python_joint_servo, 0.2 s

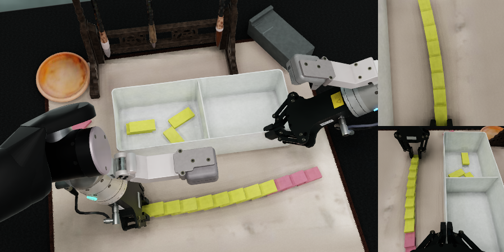R joints 68 40 -93 -54 47 -10 62, 490 -141 69, 0 76 -64, 100 0 0, 2. L joints -80 31 110 -86 -36 39 -39, 403 78 18, -1 -26 -97, -100 4 0, 19. Camera 161 35 804, 44 -6 -90, -13 -99 0
right.servo_j([1.190, 0.694, -1.615, -0.937, 0.815, -0.182, 1.089])
right.gripper.move(0.002)
left.servo_j([-1.395, 0.535, 1.924, -1.499, -0.623, 0.681, -0.688])
left.gripper.move(0.019)

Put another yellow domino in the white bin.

right.gripper.move(0.000)
left.servo_j([-1.441, 0.554, 1.910, -1.545, -0.633, 0.717, -0.717])
left.gripper.move(0.007)
